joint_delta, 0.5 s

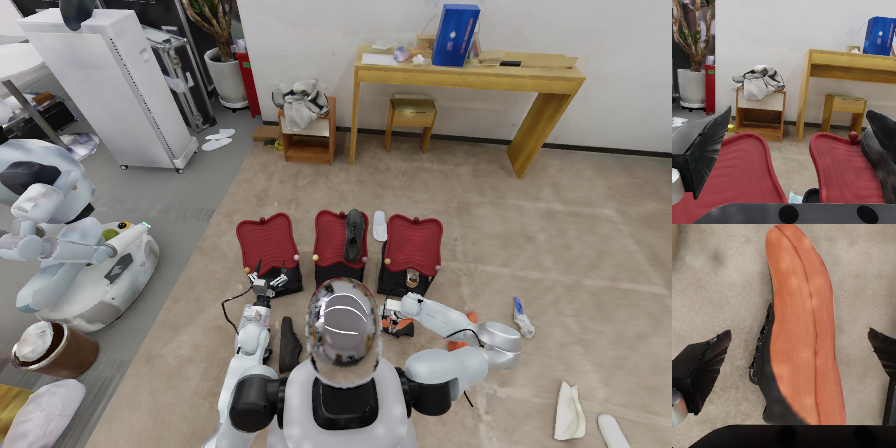R joints -23 31 -46 92 10 -29 -32, 395 -265 156, 19 20 -96, 97 -21 14, 93. L joints 82 -64 -34 -124 -30 -4 0, 500 235 597, 96 -18 19, -20 -98 7, 94. Camera -128 24 1557, 64 -4 -77, -7 -100 0

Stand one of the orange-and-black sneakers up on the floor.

R493557491415491534508501
